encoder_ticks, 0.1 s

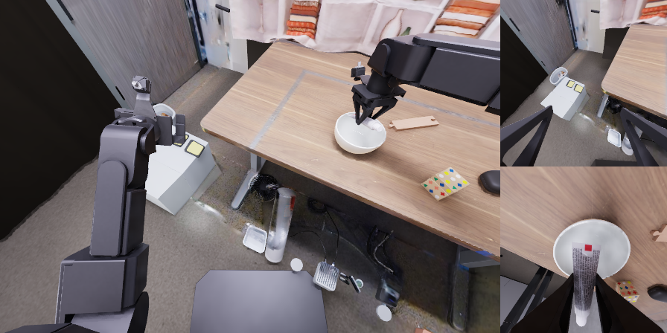R joints -72 39 89 -72 -85 -20 84, 616 -282 110, -15 -3 -99, 22 -97 0, 31. L joints 8 -10 1 111 4 -2 -61, 582 255 144, 84 6 -54, -2 -99 -13, 99. Torso joints 20. Base. Camera 215 22 518, 52 2 -85, 1 -100 -1
1226,2497,3061,1225,1078,1817,3002,31,2135,1936,2058,3305,2088,2029,1353,99,20,0,0,2048

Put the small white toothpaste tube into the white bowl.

1224,2510,3062,1221,1078,1815,3002,25,2135,1936,2058,3305,2088,2029,1353,99,20,0,0,2048
